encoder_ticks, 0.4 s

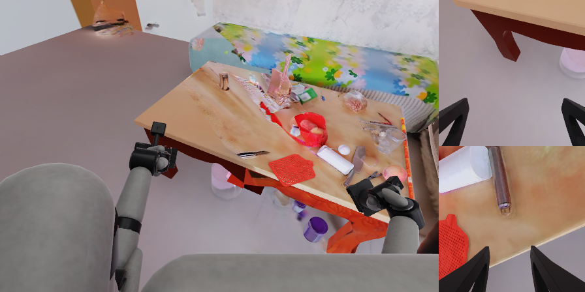R joints 14 7 36 -96 60 47 17, 478 -412 61, 67 -10 -74, -68 -48 -56, 38. L joints 6 16 0 -107 1 51 -1, 587 276 134, 72 12 -68, -3 -98 -20, 89. Torso joints 473. Base. Camera 64 60 715, 70 0 -72, 0 -100 1
2202,2127,2461,960,2727,2583,2243,38,2115,2233,2051,832,2064,2623,2039,89,473,0,0,2048

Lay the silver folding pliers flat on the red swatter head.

2021,2034,2575,1123,2422,2638,2263,39,2115,2233,2051,832,2064,2623,2039,89,473,0,0,2048
